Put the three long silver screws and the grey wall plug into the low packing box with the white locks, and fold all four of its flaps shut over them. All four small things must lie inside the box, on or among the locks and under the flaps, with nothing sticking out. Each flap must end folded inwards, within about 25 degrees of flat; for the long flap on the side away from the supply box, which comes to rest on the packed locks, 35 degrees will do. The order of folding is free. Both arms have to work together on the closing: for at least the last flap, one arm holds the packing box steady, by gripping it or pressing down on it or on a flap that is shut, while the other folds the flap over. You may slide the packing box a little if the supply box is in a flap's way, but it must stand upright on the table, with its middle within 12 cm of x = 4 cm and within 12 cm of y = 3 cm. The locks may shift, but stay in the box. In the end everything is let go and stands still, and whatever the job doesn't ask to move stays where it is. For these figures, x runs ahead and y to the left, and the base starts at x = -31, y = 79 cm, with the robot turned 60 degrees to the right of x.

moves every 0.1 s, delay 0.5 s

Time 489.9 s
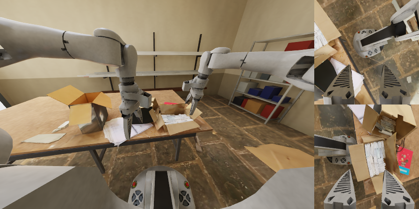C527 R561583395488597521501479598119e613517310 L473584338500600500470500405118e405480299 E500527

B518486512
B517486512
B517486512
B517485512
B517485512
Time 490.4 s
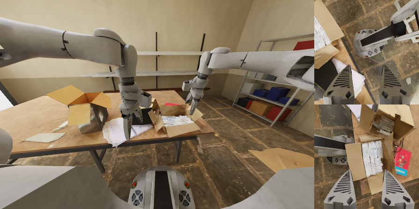C527 R559584395488597521500479598119e613517310 L472584337500600500471500404118e404481297 E500527

B518485512
B518485512
B518485512
B517485512
B517485512
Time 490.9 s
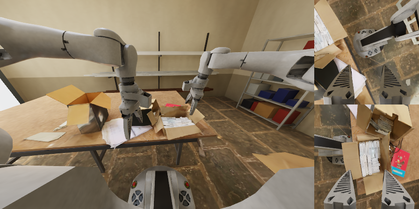C527 R561583396488597521502479598119e613516311 L472583340500600500470500405118e404480301 E500527

B517485512
B517485512
B517485511
B518485511
B518485512
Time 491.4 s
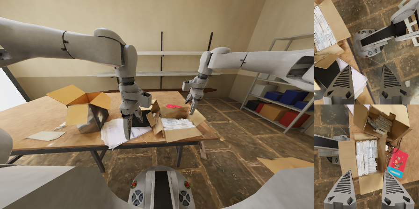C526 R562581398488597521501479598119e614514312 L474581341500600500470500405118e406478301 E500527

B518485512
B517485512
B517485512
B517485512
B517486512
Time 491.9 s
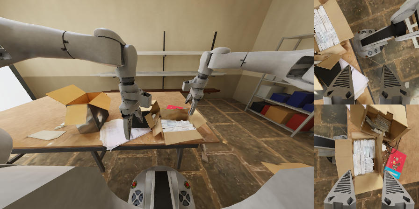C526 R558583397488597521500479598119e611516312 L470584339500600500471500404118e402480299 E500527

B517485512
B517485512
B517485512
B517485512
B517485512
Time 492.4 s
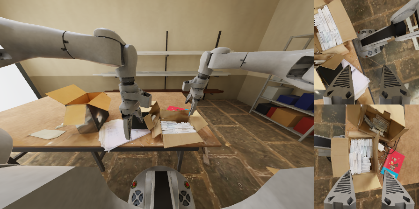C527 R558585394488597521500479598119e611518309 L471585336500600500471500404118e403481295 E500527

B517485512
B517485512
B517485512
B517485512
B517485512
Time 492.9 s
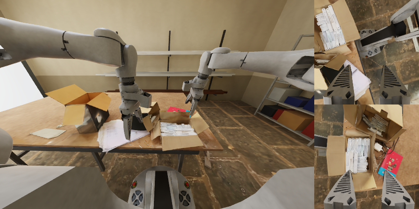C527 R558583397488597521500479598119e612516312 L471583339500600500471500404118e403479300 E500527

B517485512
B517485512
B517485512
B518485512
B518486512
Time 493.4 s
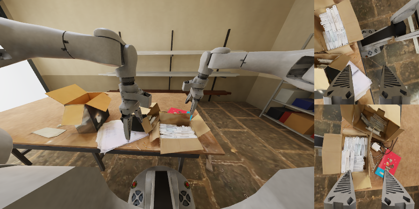C527 R560584395488597521501479598119e613518309 L472585337500600500471500404118e404481297 E500527

B518486512
B518486512
B518486512
B518486512
B518486512
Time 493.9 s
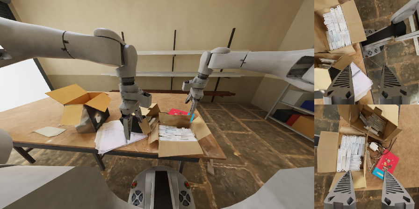C527 R558584395488597521500479598119e611518310 L471585337500600500471500404118e403481297 E500527

B518487512
B519487512
B515490508
B511493505
B507496502
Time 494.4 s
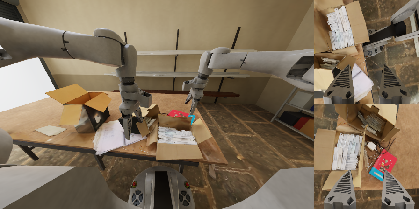C527 R559583398488597521500479598119e613516312 L472583339500600500471500404118e404480299 E500527

B505498501
hold
hold
hold
R500500500500500499460 L500500500500500500460
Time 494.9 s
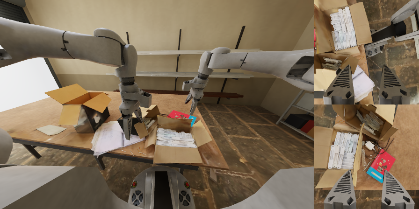C527 R562584390488597521502479598119e613517304 L473584334500600500469500405118e404481295 E500527

R500500500500500499460 L500500500500500500460
R501500500500500500460 L500500500500500500460
R502500499500501500460 L500500500500500500460
R501500499500500500460 L500500500500500500460
R500500500500500500478 L500500500500500500477
R500499500500500500493 L500500500500500500492
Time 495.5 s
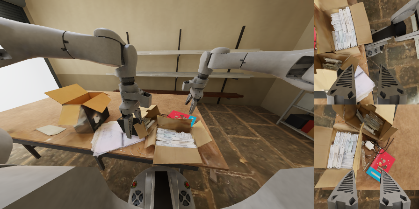C527 R561584390489597521502479598075e613517304 L473584334500600500469500405075e404481295 E500527

hold
hold
hold
hold
hold
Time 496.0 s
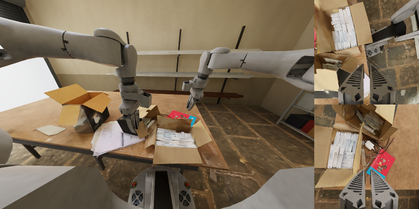C527 R561584390489597521502479598018e613517304 L473584334500600500469500405018e404481295 E500527

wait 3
R500506501498502501500e498501502
R500521503495507503500e494504505
R501541505492513505500e491510508
R506557505490519506500e487515510
R512567505488523506500e485518511
R519569504489526504500e483519512
R525565504491526501500e483519510
R527557501492523499500e485518509
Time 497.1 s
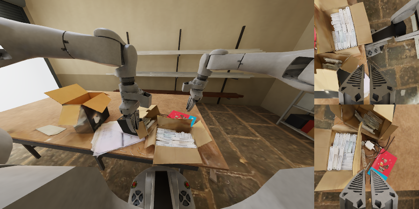C527 R561591391486598516512485598018e611519306 L473584334500600500469500405018e404481295 E500527

R524544499494519498500e487515507
R516528498497512498500e493510503
R508513497498505499500e498505501
R504506497
R502504497
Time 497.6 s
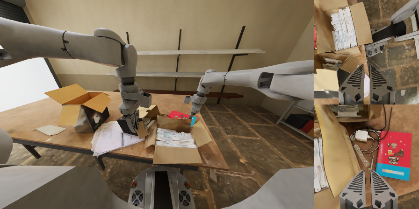C527 R570622393483598506553503585018e604526311 L473584334500600500469500405018e404481295 E500527

R501504497
R501504497
R501504497
R501503497
R501503498
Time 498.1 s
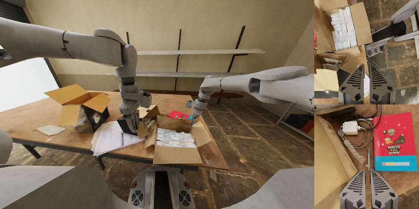C527 R574628393485599505561505579018e601529313 L473584334500600500469500405018e404481295 E500527

R501503498
R501503498
R501502498
R501502499
R500502499
R500502499
R501502498
R501502498
R501502499
R501502499
R501502499
R500508501
R500513503
R499516503500499500500
R499516503
R499516502
R498516501
R498515501
R498511501
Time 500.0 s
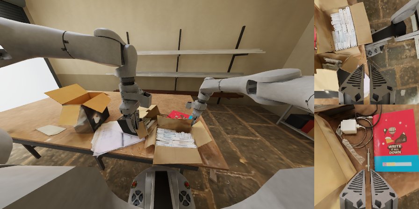C527 R574632394485599505561505579018e599531313 L473584334500600500469500405018e404481295 E500527

R498507501
R498505501
R499504501
R499502501
R499501501
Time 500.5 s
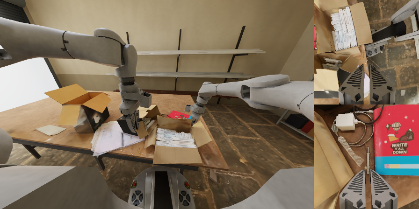C527 R574639394485599504561506579018e597535314 L473584334500600500469500405018e404481295 E500527

R499501501501500500492
R499501501500500500492
R499501500500500500491
R499501500500500500493
R500501499500500500494
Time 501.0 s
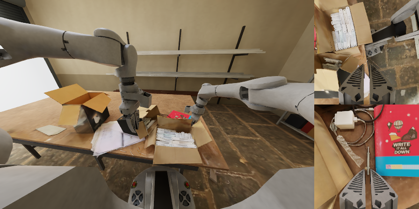C527 R574640394485599504561506579018e597536314 L473584334500600500469500405018e404481295 E500527

R500501499500500500495
R500501499500500500495
R500495499
R499489500
R500484500
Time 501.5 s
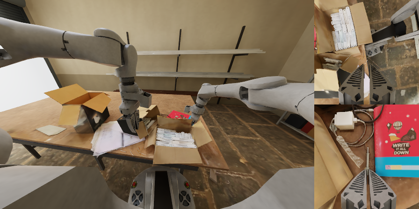C527 R573640395485599505561505579007e597536314 L473584334500600500469500405018e404481295 E500527

R501484500
R502488500
R502488500
R502486499
R502484500
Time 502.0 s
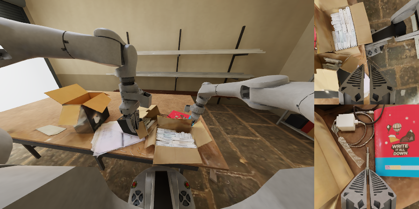C527 R573637395485599505560505579007e597535314 L473584334500600500469500405018e404481295 E500527

R502484500
R502488500
R502494500
R503499499
R503500499
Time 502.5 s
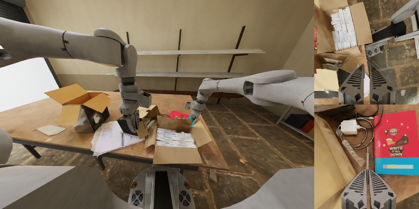C527 R573630395485599505561505579007e598531314 L473584334500600500469500405018e404481295 E500527

R502500499
hold
hold
hold
hold
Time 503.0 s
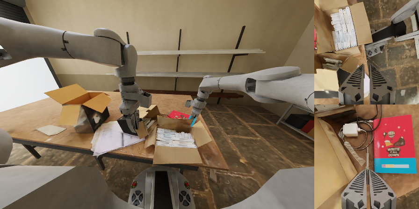C527 R573628395485599505561505579007e599529314 L473584334500600500469500405018e404481295 E500527

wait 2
R499495501501499499494e500496500
R494481503502495499494e503486499
R486463504504491499494e507472498
R478447502507487500494e511458494
R475438496508485499494e515449488
R477433488508485498494e515444483
R479436477507485498494e515443477
R482441468506485498494e516445471
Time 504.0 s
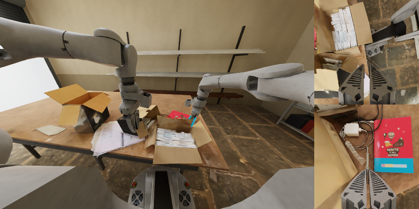C527 R572622394487599506556503583007e601522312 L473584334500600500469500405018e404481295 E500527

R485449462505486498494e515450468
R488459459504488499494e514457467
R491469461503491499494e512466469
R492477469502493500494e508476476
R495486481501496500494e505486485
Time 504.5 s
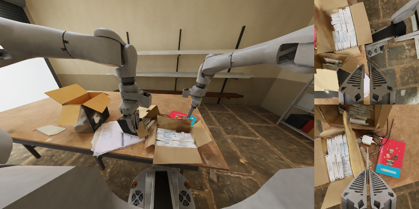C527 R562595383489599512533493594007e608499304 L473584334500600500469500405018e404481295 E500527

R496492494e501494494
R497498499
R498500499
R498500499
R498500499
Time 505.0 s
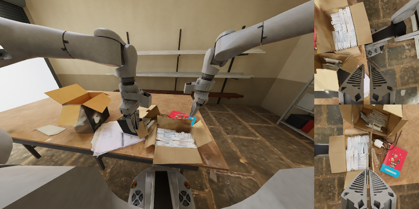C527 R559582366490599513519489598007e613484292 L473584334500600500469500405018e404481295 E500527

hold
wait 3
R499506500e502505502
R498523501499498500494e504516507
R498545500e507531513
R497563496498498501494e509543515
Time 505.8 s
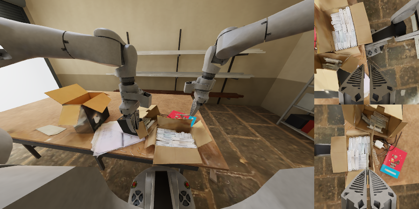C527 R559582366490599513519489598007e613485291 L473584334500600500469500405018e404481295 E500527

R498572492498498501494e511551512
R499572489498498501494e511553509
R501568486e510550504
R501555486498500501494e508541500
R502536488e506526498
R502517493e503512498
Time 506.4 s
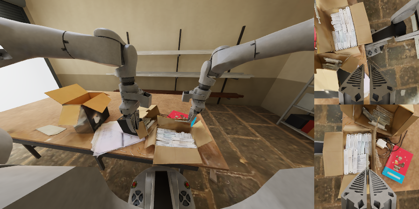C527 R557602367488598514515488598007e616497295 L473584334500600500469500405018e404481295 E500527

R501505499
hold
hold
hold
R501500501501500500516
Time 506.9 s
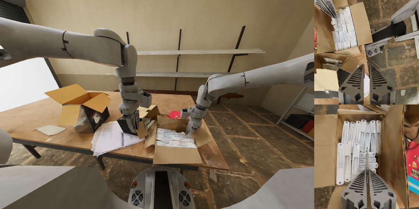C527 R557624363487598512514490598007e619514297 L473584334500600500469500405018e404481295 E500527

R501500501500500500516
R500500500500500500513
hold
hold
hold
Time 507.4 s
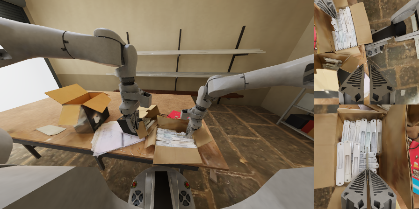C527 R557624363487598512514490598009e619514297 L473584334500600500469500405018e404481295 E500527

hold
R506500498500500497500
R512501497499500494500
R514500497499500492500
R515500497499500491500
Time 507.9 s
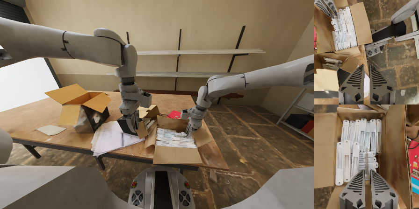C527 R557624363487598512514489598021e619514297 L473584334500600500469500405018e404481295 E500527

R515500497499500493500
R514500497499500495500
R513499499
R511499499
R513499499
R515499499
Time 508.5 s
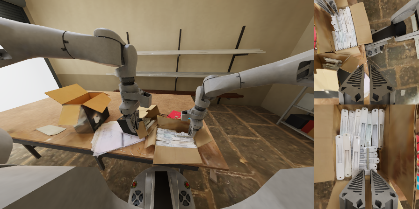C527 R563625361498599511513490599021e617512300 L473584334500600500469500405018e404481295 E500527

R515500499
R514500500
R515500499
R515500499
R515500499
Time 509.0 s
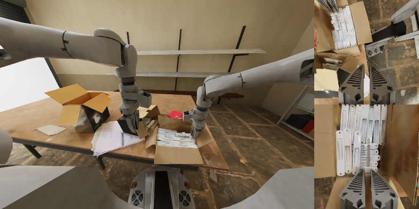C527 R567624360500599510512490599021e618511298 L473584334500600500469500405018e404481295 E500527

R514500499
R514500499
R515500499
R515500499
R514500499
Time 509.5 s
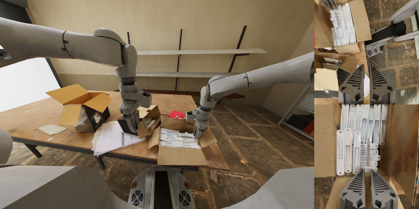C527 R570623366500599510511490599021e619510301 L472583339500600500470500405018e403479300 E500527

R514500499
R515500499
R515500499
R515500499
R515500499
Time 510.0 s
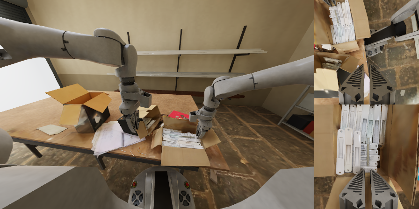C527 R575623365500599510511490599021e621510298 L472583339500600500470500405018e403479300 E500527

R514500499
R515500499
R515500499
R515500499
R515500499
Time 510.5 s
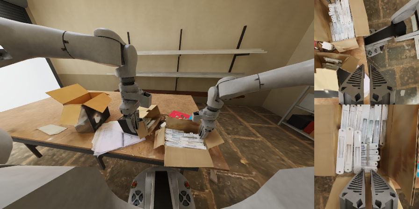C527 R580623365500599510511490599021e624510295 L472583339500600500470500405018e403479300 E500527

R516499499
R516499500
R516500500
R515500500
R512500500
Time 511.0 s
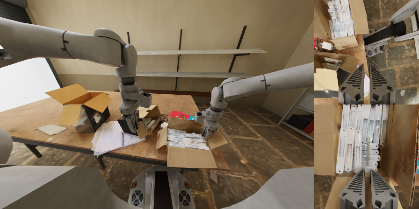C527 R584623364500599510511490599021e626510292 L472583339500600500470500405018e403479300 E500527

R508500501
R500499502
R495499502
R495499501
R493497499
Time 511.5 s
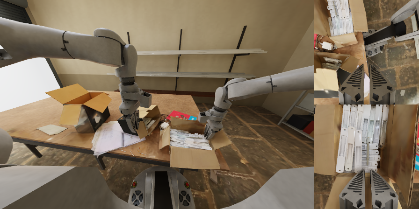C527 R588623363500599510511490599021e627510289 L472583339500600500470500405018e403479300 E500527

R490492500
R492492500
R496490499
R497486499
R498483501
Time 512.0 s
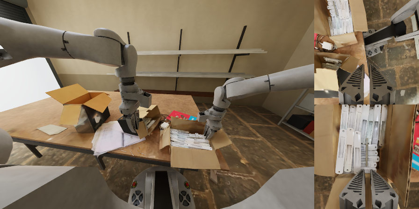C527 R587622364501599510512489599021e626510290 L472583339500600500470500405018e403479300 E500527

R498483501
R498483501
R498483500
R498488500
R499494500
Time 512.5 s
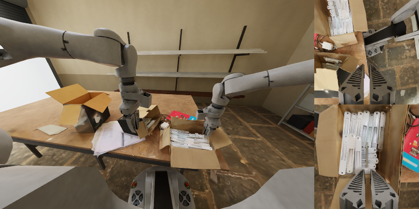C527 R584617364501599510512490599021e625507291 L472583339500600500470500405018e403479300 E500527

R499497500
R499498499
R499498499
hold
hold
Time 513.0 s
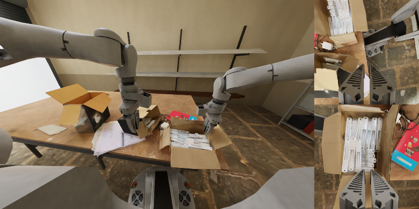C527 R584612364501599510512489599021e625505291 L472583339500600500470500405018e403479300 E500527

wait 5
R506493500500498497500e499494499
R521475500500493489500e496479498
R542452500501489480500e492461495
R555432501502489475500e489450490
R555427502502492475500e489451486
R538445501502495482500e491466489
R516474501502497492500e496484493
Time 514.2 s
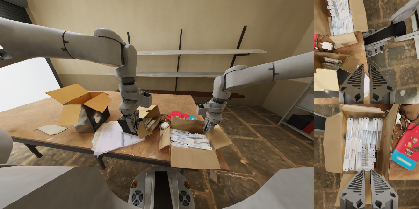C527 R587608363507599509507490599021e624500290 L472583339500600500470500405018e403479300 E500527

R504493501
hold
hold
hold
hold
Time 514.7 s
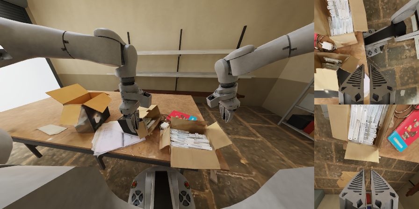C527 R609582362538592513493489599021e620484287 L472583339500600500470500405018e403479300 E500527

R503507501499502504500e505506497
R509524502498508514500e516522489
R515545503499515526500e527542478
R518560502500520534500e530558469
R517563501502521536500e525563465
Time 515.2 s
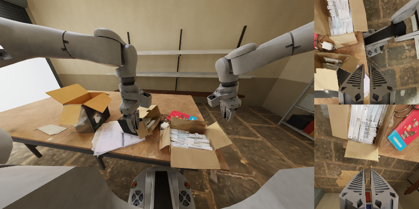C527 R609582362538591513492489599021e622486284 L472583339500600500470500405018e403479300 E500527

R515557500504520531500e516557468
R509538499503514520500e508538478
R503516499502506509500e503517491
R500505499500502503500
R500499501
